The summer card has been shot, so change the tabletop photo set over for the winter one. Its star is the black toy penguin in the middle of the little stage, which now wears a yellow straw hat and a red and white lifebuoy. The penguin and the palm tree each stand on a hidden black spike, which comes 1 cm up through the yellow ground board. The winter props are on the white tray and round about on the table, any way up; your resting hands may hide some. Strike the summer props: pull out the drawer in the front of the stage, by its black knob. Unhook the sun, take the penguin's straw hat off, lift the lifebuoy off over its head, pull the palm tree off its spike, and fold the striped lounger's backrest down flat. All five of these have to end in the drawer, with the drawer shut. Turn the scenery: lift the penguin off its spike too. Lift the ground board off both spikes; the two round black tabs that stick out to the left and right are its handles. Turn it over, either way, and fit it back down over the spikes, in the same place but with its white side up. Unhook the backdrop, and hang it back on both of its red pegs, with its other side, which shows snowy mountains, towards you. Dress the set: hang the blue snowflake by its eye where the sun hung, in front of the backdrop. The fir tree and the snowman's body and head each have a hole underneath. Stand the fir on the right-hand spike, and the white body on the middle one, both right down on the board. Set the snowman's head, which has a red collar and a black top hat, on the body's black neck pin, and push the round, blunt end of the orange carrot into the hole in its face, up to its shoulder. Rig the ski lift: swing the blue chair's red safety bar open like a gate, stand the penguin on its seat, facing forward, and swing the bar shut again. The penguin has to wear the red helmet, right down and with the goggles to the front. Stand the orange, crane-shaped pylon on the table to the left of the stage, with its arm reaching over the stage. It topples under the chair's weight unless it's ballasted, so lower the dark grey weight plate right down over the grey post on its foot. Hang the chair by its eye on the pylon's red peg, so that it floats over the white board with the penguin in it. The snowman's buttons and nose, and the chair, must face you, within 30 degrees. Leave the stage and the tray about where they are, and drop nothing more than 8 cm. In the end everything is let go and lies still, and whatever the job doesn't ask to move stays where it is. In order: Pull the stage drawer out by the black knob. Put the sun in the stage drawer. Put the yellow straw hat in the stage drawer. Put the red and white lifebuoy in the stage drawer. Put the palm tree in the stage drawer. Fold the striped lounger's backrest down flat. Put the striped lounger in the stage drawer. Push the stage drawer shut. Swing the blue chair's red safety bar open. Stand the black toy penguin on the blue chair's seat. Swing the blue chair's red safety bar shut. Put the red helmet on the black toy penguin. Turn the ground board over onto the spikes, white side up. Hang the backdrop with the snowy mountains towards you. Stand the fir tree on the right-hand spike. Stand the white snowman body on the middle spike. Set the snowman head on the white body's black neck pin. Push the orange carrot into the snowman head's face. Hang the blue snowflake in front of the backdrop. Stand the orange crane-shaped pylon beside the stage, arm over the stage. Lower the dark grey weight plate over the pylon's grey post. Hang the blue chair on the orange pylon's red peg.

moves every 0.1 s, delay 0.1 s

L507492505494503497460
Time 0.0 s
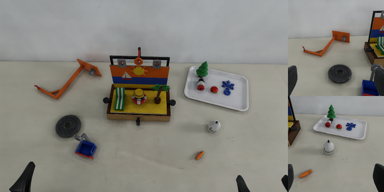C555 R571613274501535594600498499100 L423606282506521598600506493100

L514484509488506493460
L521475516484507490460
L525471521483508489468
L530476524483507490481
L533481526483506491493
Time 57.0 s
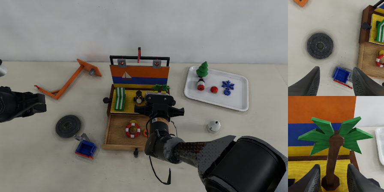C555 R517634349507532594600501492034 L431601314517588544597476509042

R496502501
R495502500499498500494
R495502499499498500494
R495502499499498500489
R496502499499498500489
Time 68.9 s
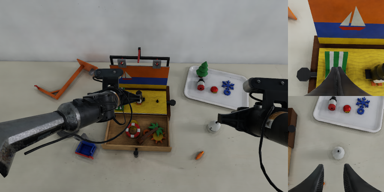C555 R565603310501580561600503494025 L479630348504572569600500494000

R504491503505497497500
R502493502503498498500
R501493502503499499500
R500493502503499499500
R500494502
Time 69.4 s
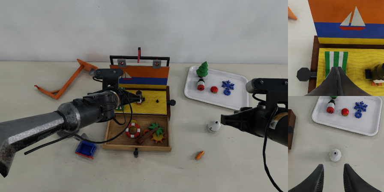C555 R566602310502578562600501496025 L479630348504572569600500494000

R500495502
R500496502
R500498501
hold
hold
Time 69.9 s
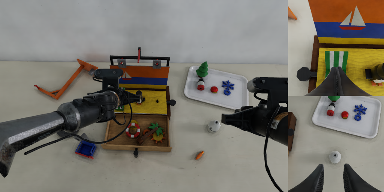C555 R566601311502577564600501496025 L479630348504572569600500494000

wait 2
L500502503
L500504505
L500504507
L501503509
L500501511
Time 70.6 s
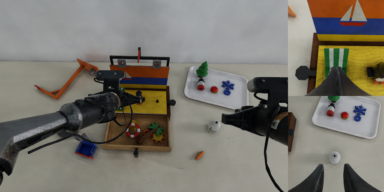C555 R566600311502577564600500496025 L479632348503573568600501494000

L500499512
L500499512
L499499513
L499500512
L499499513
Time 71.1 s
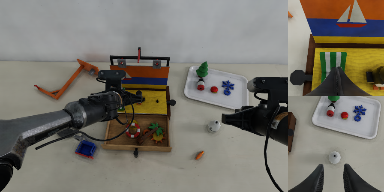C555 R566600311502577564600500496025 L480634350504573568600501494000

L499498513
L499497513
L499497513
L499498513
L498498512
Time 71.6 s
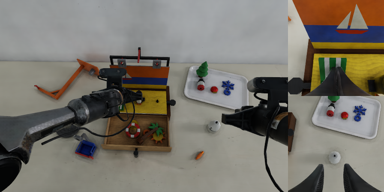C555 R566600311502577564600500496025 L480635354504573568600501494000

L498499512
L498500512
L499500511
L499502510
L499503508
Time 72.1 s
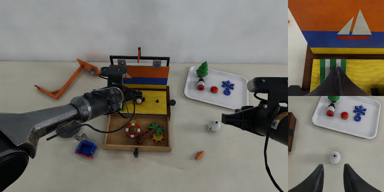C555 R566600311502577564600500496025 L480637356504573568600501494000

L498502507
L498502507
L498502506
L498501506
L498500505
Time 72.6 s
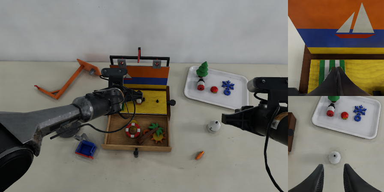C555 R566600311502577564600500496025 L481639357504573568600501493000

L497500504
L497500504
L497500504
L497500504
L498500503
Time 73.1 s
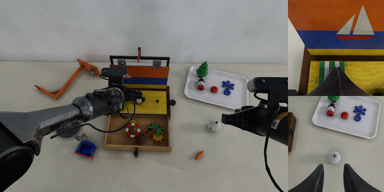C555 R566600311502577564600500496025 L480639358505572569600500493000

L499500502
hold
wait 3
L500492495
L500484490
L498481477496500500540
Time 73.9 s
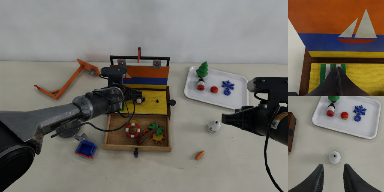C555 R566600311502577564600500496025 L480638358505572569600500494000

L495480466493500500540
L496484459489500501540
L498489459487500501521
L499492464488501501507
L500494469489501501500
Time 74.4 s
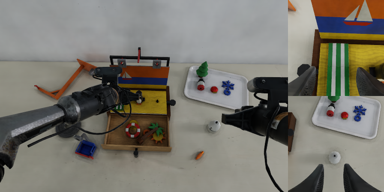C555 R566600311502577564600500496025 L478632349504578562600499495052

L501492477485501501500
L503489483481501501500
L505491492483501500500
L504498497488501500500
L501504502492501500500
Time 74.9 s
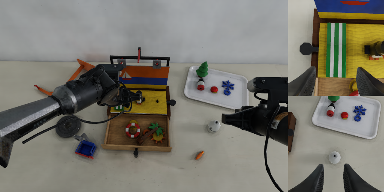C555 R566600311502577564600500496025 L478629341502590543600500495053

L501505503494501500500
L502504504495501500500
L502502504496500500500
L502500502
L501498499
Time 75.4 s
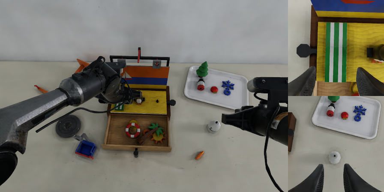C555 R566600311502577564600500496025 L479632343501593537600500495053

L501497498
L501497498
L501497498
L501497498
L501497499
L501497499
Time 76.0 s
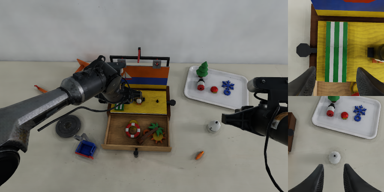C555 R566600311502577564600500496025 L479632343501594535600501495053

L501497500
L501497500
L501497501
L500498501
hold
hold
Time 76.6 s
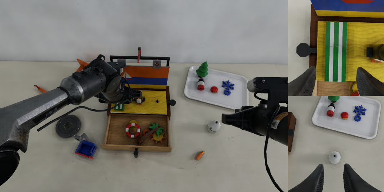C555 R566600311502577564600500496025 L479632343501593535600500495053

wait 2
L500506503
L500512506
L501517507
L501520509
L501517508
L501514507
